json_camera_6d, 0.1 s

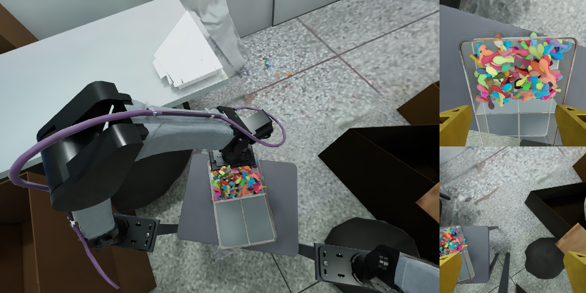R 398 -80 269, 14 -11 98, 99 9 -13, 93. L 39 50 609, 7 34 94, 99 -16 -1, 75. Camera 561, -7 -38 -92
{"right": {"position": [0.398, -0.080, 0.269], "rotation": [0.077, -0.990, -0.121, 0.987, 0.092, -0.131], "gripper": 0.093}, "left": {"position": [0.039, 0.050, 0.609], "rotation": [-0.142, -0.926, 0.349, 0.988, -0.156, -0.012], "gripper": 0.075}}

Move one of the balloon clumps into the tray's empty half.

{"right": {"position": [0.398, -0.080, 0.269], "rotation": [0.077, -0.990, -0.121, 0.987, 0.092, -0.132], "gripper": 0.093}, "left": {"position": [0.052, 0.059, 0.613], "rotation": [-0.164, -0.910, 0.380, 0.984, -0.176, 0.004], "gripper": 0.075}}
